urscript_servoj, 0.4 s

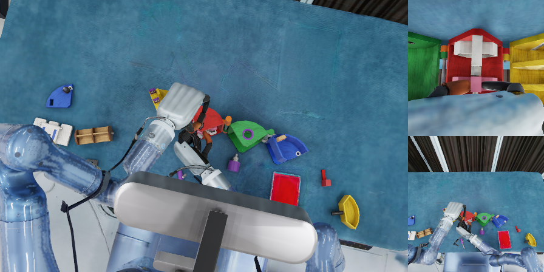R joints 53 -118 12 -65 -86 53 -107, 415 52 85, 89 -16 -42, 16 99 -3, 14, tips 4 103 105, -8 118 132, -13 79 74, -29 85 66, -47 88 59. L joints -87 -68 -5 -122 1 72 27, 419 51 220, -8 -49 -87, 98 -21 3, 23, tips -3 103 110, 15 127 134, 23 76 92, 36 81 76, 55 87 71. Camera 216 -5 1103, 18 4 -98, 23 -97 0
servoj([0.9314, -2.0645, 0.2044, -1.1422, -1.4958, 0.9319, -1.8638]) # right
rq_move(219) # right
set_thumb([0.004, 0.103, 0.105]) # right
set_index([-0.008, 0.118, 0.132]) # right
set_middle([-0.013, 0.079, 0.074]) # right
set_ring([-0.029, 0.085, 0.066]) # right
set_little([-0.047, 0.088, 0.059]) # right
servoj([-1.5150, -1.1930, -0.0830, -2.1293, 0.0209, 1.2488, 0.4777]) # left
rq_move(199) # left
set_thumb([-0.003, 0.103, 0.110]) # left
set_index([0.015, 0.127, 0.134]) # left
set_middle([0.023, 0.076, 0.092]) # left
set_ring([0.036, 0.081, 0.076]) # left
set_little([0.055, 0.087, 0.071]) # left

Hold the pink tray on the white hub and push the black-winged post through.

rq_move(255) # right
set_index([-0.008, 0.117, 0.132]) # right
servoj([-1.4988, -1.2313, -0.0728, -2.1083, 0.0435, 1.2612, 0.4734]) # left
rq_move(255) # left
set_thumb([-0.003, 0.103, 0.111]) # left
set_index([0.015, 0.126, 0.134]) # left
set_middle([0.023, 0.076, 0.091]) # left
